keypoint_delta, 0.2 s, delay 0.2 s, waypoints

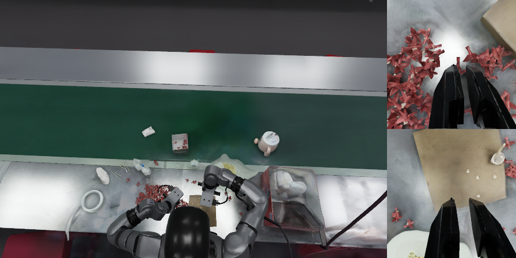R 58 947 180, -8 94 -34, -97 0 22, 14. L -80 1013 179, 37 84 39, 73 -1 -68, 9. Camera 1030, 0 87 49, 100 0 0

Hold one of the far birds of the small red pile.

R499499499496501502504501500 L499500501493501506506501494
